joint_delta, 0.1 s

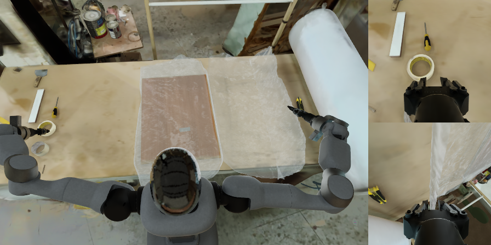R joints -23 -8 -30 67 -74 32 38, 498 -680 172, 82 26 -51, 3 86 50, 27. L joints 108 19 -26 -44 -91 27 48, 481 781 83, 50 0 -86, 0 -100 0, 39. Camera -144 -11 1209, 49 -3 -87, -6 -100 0

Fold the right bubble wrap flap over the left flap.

R500500500502507494492473 L500500500500500500500501
